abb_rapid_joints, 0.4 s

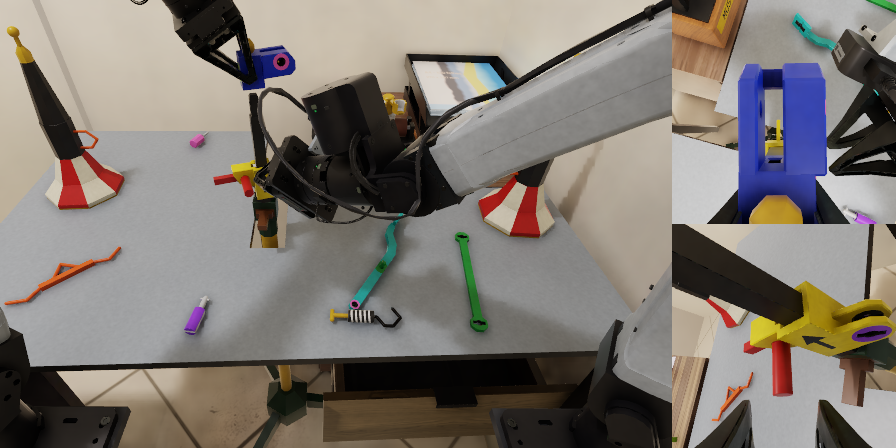R joints 55 93 49 17 6 57, 282 62 145, 59 67 -46, 19 -67 -72, 32. L joints -24 107 121 -83 23 44, 341 91 275, 14 -48 -87, -95 -32 2, 26. Camera -166 -14 465, 75 -2 -66, -1 -100 3
T_ROB_R: MoveAbsJ [54.8,93.4,48.8,17.1,5.7,57.1], vmax, fine, tool0;
T_ROB_R: g_MoveTo 32.4;
T_ROB_L: MoveAbsJ [-23.6,106.8,120.7,-83.4,22.8,43.6], vmax, fine, tool0;
T_ROB_L: g_MoveTo 25.7;

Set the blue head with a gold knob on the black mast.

T_ROB_R: g_MoveTo 33.4;
T_ROB_L: MoveAbsJ [-23.5,106.3,117.9,-81.4,23.0,44.2], vmax, fine, tool0;
T_ROB_L: g_MoveTo 0.0;
